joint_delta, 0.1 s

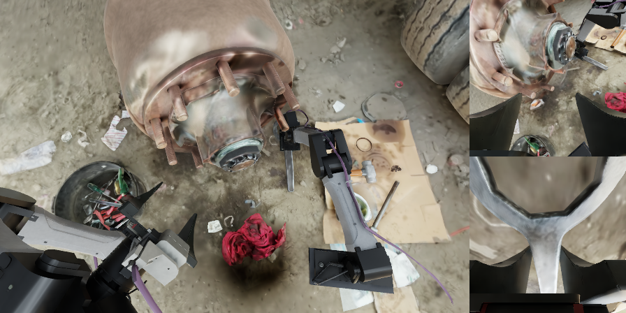R joints 16 182 126 -18 6 11, 482 -180 17, 27 -2 -96, 8 -100 4, 42. L joints -110 52 66 -70 -72 -26, 103 132 633, 84 -48 -25, -54 -70 -47, 87. Camera 58 -1 1042, 33 7 -94, 9 -99 -4

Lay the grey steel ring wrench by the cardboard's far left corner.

R495523548438476492458 L500500500500500500501
